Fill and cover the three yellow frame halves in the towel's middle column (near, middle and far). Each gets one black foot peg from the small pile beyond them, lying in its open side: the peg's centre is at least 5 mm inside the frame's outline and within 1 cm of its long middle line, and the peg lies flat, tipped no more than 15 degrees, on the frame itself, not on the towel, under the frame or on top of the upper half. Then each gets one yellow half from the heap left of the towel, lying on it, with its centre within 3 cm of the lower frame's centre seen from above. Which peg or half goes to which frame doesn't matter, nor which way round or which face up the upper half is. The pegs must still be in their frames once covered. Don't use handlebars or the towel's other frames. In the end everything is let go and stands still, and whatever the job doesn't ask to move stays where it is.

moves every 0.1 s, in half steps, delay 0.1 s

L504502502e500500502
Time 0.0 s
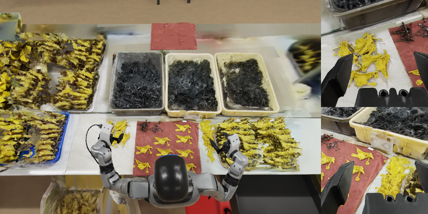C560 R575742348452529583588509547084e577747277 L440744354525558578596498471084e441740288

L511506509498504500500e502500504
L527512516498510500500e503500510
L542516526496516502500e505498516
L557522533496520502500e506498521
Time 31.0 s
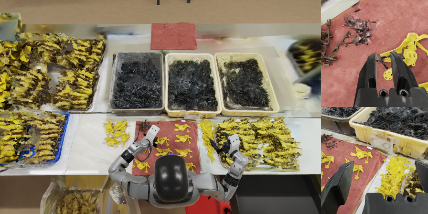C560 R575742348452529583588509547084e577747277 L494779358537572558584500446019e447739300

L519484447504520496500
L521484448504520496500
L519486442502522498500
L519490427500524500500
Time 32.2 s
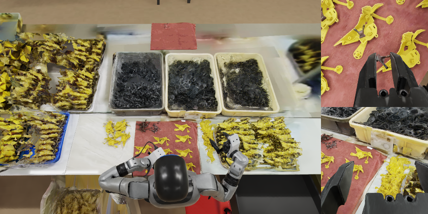C560 R575742348452529583588509547084e577747277 L501780323552578535558498418019e438735289

L507496472500510502500
L508494479500508502500
L506494482500506500500
L507494485502506498500
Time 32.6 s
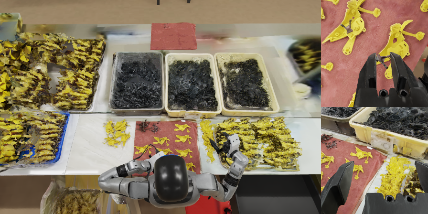C560 R575742348452529583588509547084e577747277 L501780319551580531553499415019e438734288

L507494485502506498500
L507494485502506500500
L505494488
L505494492e498492504
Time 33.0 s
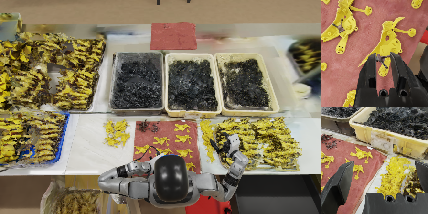C560 R575742348452529583588509547084e577747277 L501780316551581529550499413019e438734288

L506492499e498490504
L506492499
L506492499
L506492501
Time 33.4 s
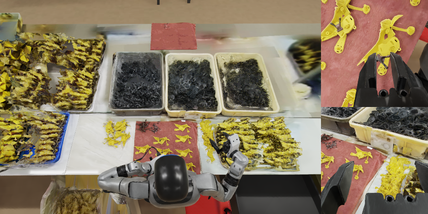C560 R575742348452529583588509547084e577747277 L501780315551581528549500413019e438733289

L504492500
L502496502
hold
hold
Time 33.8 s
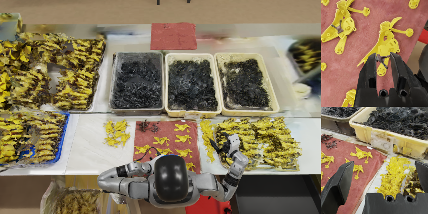C560 R575742348452529583588509547084e577747277 L502779315552580529549500413019e438733289

hold
L510506505
L517510508
L515514509
L504518504
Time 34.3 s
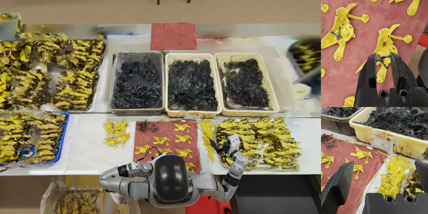C560 R575742348452529583588509547084e577747277 L505780316554579530549499413019e439735290

L502520502
L500522502
L502516502
L500514500
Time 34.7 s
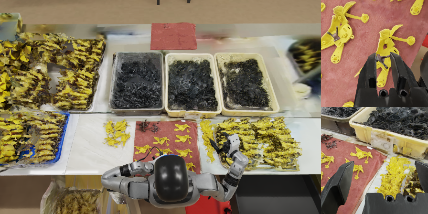C560 R575742348452529583588509547084e577747277 L505782317552580530550500413019e440737291

L500512500
L498512500
L498510500
L498508498498502500514
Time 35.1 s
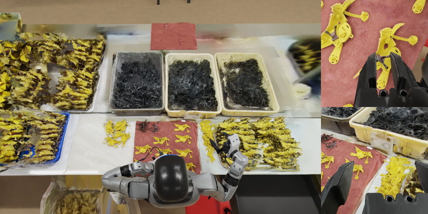C560 R575742348452529583588509547084e577747277 L505784317552580530550500413019e441738291

L498506498500502500509
L498504500
L498504500
L498504498
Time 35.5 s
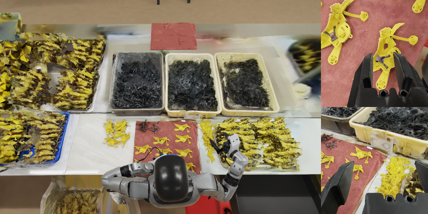C560 R575742348452529583588509547084e577747277 L505784317553580529549499413028e441738290

hold
hold
hold
hold
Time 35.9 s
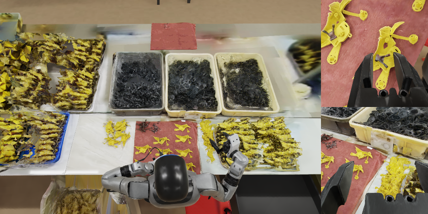C560 R575742348452529583588509547084e577747277 L505785316553580529549500413028e440738290

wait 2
L496476502
L492452503
L496454504500484496523
L498472502503468492523
L494484503503458492512
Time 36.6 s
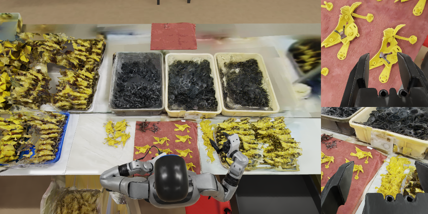C560 R575742348452529583588509547084e577747277 L504780317551580532554500416043e439736290

L491480511507456493500
L484478517507454493500
L478480516507454493500
L470482517507454493500
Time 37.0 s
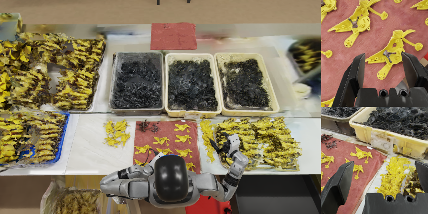C560 R575742348452529583588509547084e577747277 L501778318542577547575500433050e439738284

L466486521509454495500
L462488523508454497500
L457490526508454497500
L451490528506454499500e497496486
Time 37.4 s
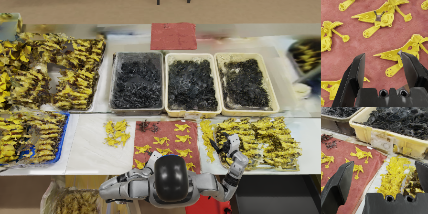C560 R575742348452529583588509547084e577747277 L495777321528575559590500457050e439739279

L449492528504452498500e497496490
L444496525500452500500
L444500523496452498500
L437500526496452500500
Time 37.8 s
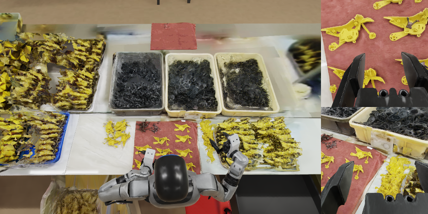C560 R575742348452529583588509547084e577747277 L486776326510574567599501484050e439738276

L435500526496452500500
L433500526494452499500
L431500526492452497500
L427500528490452497500
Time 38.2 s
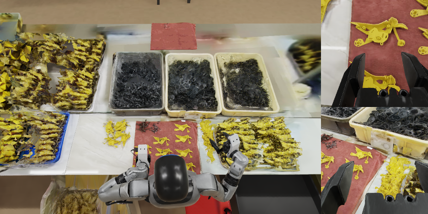C560 R575742348452529583588509547084e577747277 L476776330493575566600501509050e439738276

L425500529488452495500
L421500531488452495500
L419500531488452495500
L417498531489454493500
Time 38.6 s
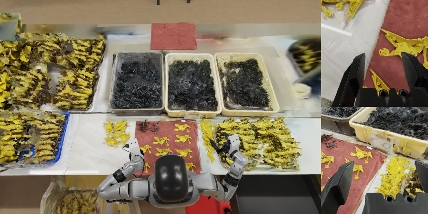C560 R575742348452529583588509547084e577747277 L462777336476580555592501539050e438737279

L417498533487454493500
L442498523491468493500
L442496523493470493500
L429492528493466493500
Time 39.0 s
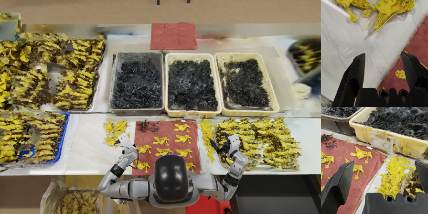C560 R575742348452529583588509547084e577747277 L451777340468585542580501559050e439739282

L436494522492472495500
L434492518492474497500
L440492517494474495500
L448494519495474493500
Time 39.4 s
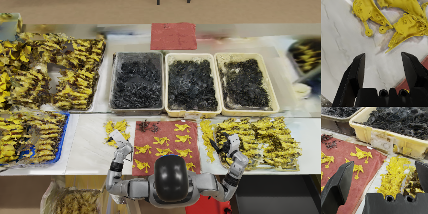C560 R575742348452529583588509547084e577747277 L441777344465588532570501572050e444744286

L457496514495480493500
L467498511497484494500
L473498510497484494500
L477496512499486494500
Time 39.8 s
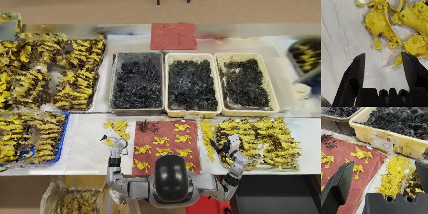C560 R575742348452529583588509547084e577747277 L434778347464590524560502580050e445744291

L481494512500488496500
L483494511500488496500e512502521
L483492511500490496500e514504521
L479492510500490498500
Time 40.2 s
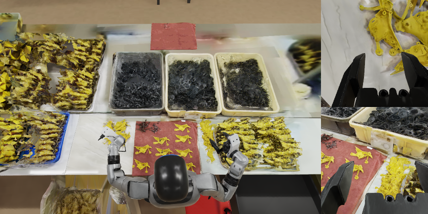C560 R575742348452529583588509547084e577747277 L431778348466592521555502583050e446743294

L477490506500490500500
L488492505
L495492506
L497492508
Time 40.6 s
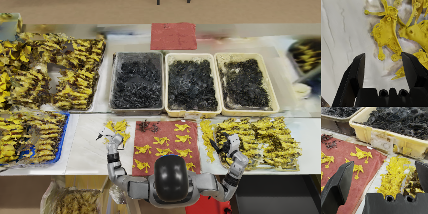C560 R575742348452529583588509547084e577747277 L429778348466592518551502586050e447743296

L499490508
L499490506
L500492504
L500494504
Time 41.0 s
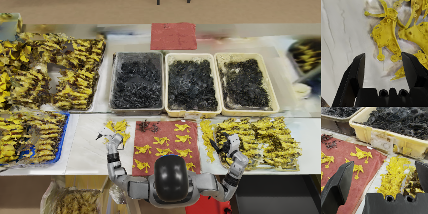C560 R575742348452529583588509547084e577747277 L428778349466592518550502587050e447743296

L502496504
hold
hold
hold
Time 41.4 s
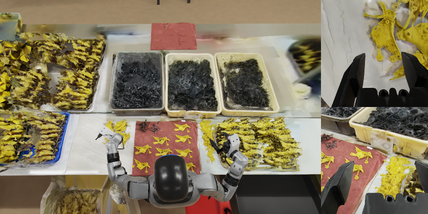C560 R575742348452529583588509547084e577747277 L428777349466592519550501587050e447743297

L504510504500488500500
L507520507500474500500
L504528504498462500500
L498532498496458502500
L494530495496458502500
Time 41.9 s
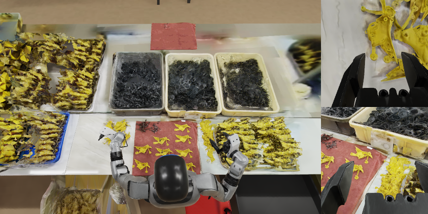C560 R575742348452529583588509547084e577747277 L430780351464592514537500593050e450744299

L495528493498458504500
L495528493498474504500e525510512
L494530495498488504500
L494520497
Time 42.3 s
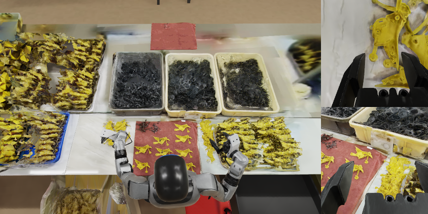C560 R575742348452529583588509547084e577747277 L430785350462592506517501599050e454746301

L490514499
L490512501
L486508503
L482504502
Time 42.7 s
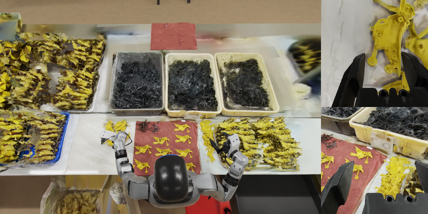C560 R575742348452529583588509547084e577747277 L428787350462592505516501599050e455746302

L482502502
L482504500
L482502500
L488502501
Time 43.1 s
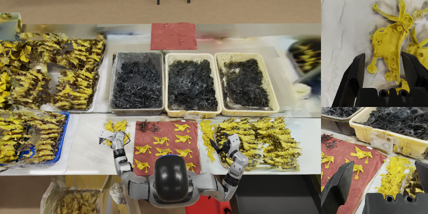C560 R575742348452529583588509547084e577747277 L426788351462592505516501599050e454745303

L494502499498500502494
L498502500498500502494
L498500500500500502488
L498500500500502502488
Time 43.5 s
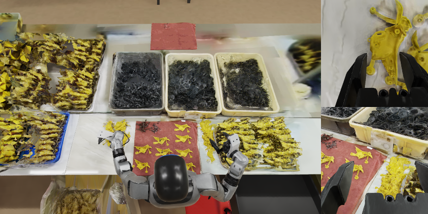C560 R575742348452529583588509547084e577747277 L425788351462592504515502599043e453744303

L498500500500502502488
L500502500500502502488
L500502500498502502488
L500502498498500502494
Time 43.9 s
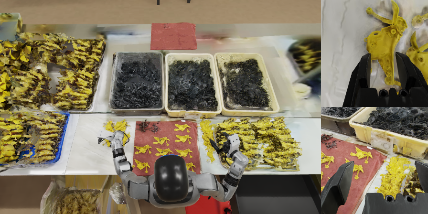C560 R575742348452529583588509547084e577747277 L424788351461592505516501599034e453744303

L500502498498500500494
L500502498500500500494
L500502498500500500504
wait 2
L500488498
L500474500
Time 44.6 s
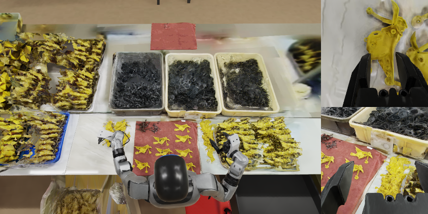C560 R575742348452529583588509547084e577747277 L424788351461592505516502599034e453744303

L500462502500512498500
L500456504502524498500
L501456506502536498500
L506460505502544498500
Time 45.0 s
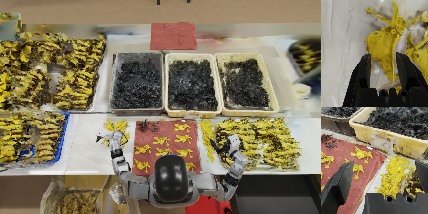C560 R575742348452529583588509547084e577747277 L424782350460592507525503597034e451743302

L508466505502548496500
L510470503502550496500
L514474503502548496500
L516476501504548496500e491496491
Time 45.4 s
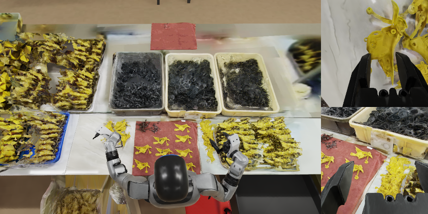C560 R575742348452529583588509547084e577747277 L424777350464592516550504586034e447741299

L516484503504548496500e493496493
L510488503504548496500
L504492500502548498500
L506496497500548498500
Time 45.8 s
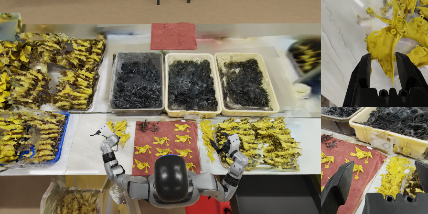C560 R575742348452529583588509547084e577747277 L427775350471592527571502570034e445740297

L512500495498548498500
L514498495498548498500
L517498493500548500500
L519494494500548500500
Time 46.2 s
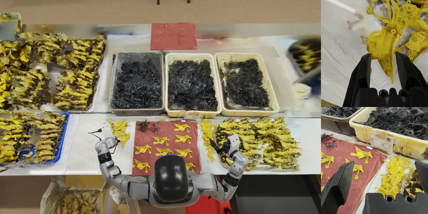C560 R575742348452529583588509547084e577747277 L428775349483593534590501543034e441735295

L525494492502548500500e472460475
L527496490500546500500e472456473
L537498489502548498500
L547500488502548496500
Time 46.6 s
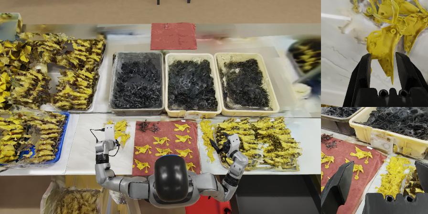C560 R575742348452529583588509547084e577747277 L431774347491593537598502519034e437729291

L550498484502548498500
L556494485504546498500
L558494483504546498500
L560494481504546498500
